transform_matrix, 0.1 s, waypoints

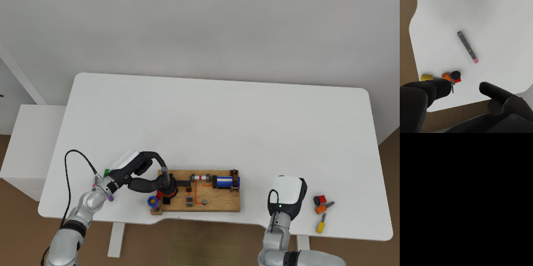R 311 -292 171, 31 -40 -87, 95 8 30, 35, tips -10 86 193, -12 138 196, -17 98 120, -37 101 116, -58 103 121. L 376 78 192, 4 -89 -45, 97 -8 24, 16, tips -6 88 195, -5 120 199, 5 92 124, 26 97 121, 46 101 126. Camera -3 -30 1193, 45 0 -89, 0 -100 0
right matrix: 0.047 0.951 0.305 0.311 0.914 0.082 -0.398 -0.292 -0.403 0.298 -0.865 0.171; gripper: 0.035; thumb: -0.010 0.086 0.193; index: -0.012 0.138 0.196; middle: -0.017 0.098 0.120; ring: -0.037 0.101 0.116; little: -0.058 0.103 0.121
left matrix: 0.252 0.967 0.038 0.376 0.439 -0.080 -0.895 0.078 -0.862 0.242 -0.445 0.192; gripper: 0.016; thumb: -0.006 0.088 0.195; index: -0.005 0.120 0.199; middle: 0.005 0.092 0.124; ring: 0.026 0.097 0.121; little: 0.046 0.101 0.126

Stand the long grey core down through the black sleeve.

right matrix: 0.047 0.950 0.309 0.311 0.913 0.084 -0.400 -0.291 -0.406 0.301 -0.863 0.171; gripper: 0.040; thumb: -0.011 0.086 0.193; index: -0.012 0.137 0.196
left matrix: 0.237 0.971 0.020 0.376 0.441 -0.089 -0.893 0.079 -0.866 0.220 -0.449 0.188; gripper: 0.000; index: -0.005 0.119 0.198
